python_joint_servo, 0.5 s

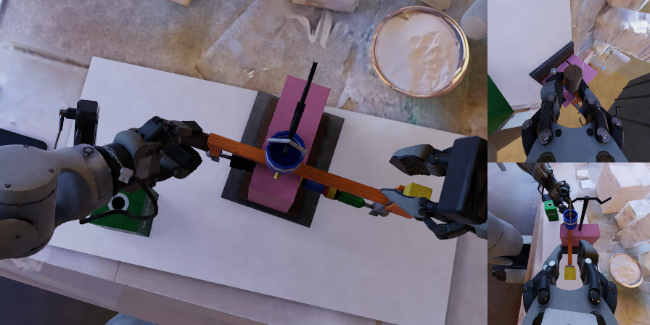R joints 12 -25 -14 -105 -15 -50 12, 374 -87 269, -4 89 -45, 100 4 1, 30. L joints 67 -18 -37 -132 -89 9 28, 363 156 132, 63 -46 -62, 71 3 70, 23. Camera 222 25 864, 18 7 -98, 36 -93 0
right.servo_j([0.205, -0.443, -0.247, -1.841, -0.267, -0.869, 0.201])
right.gripper.move(0.030)
left.servo_j([1.163, -0.314, -0.644, -2.309, -1.551, 0.160, 0.495])
left.gripper.move(0.023)

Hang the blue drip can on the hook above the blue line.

left.servo_j([1.210, -0.096, -0.666, -2.274, -1.601, 0.059, 0.290])
left.gripper.move(0.000)
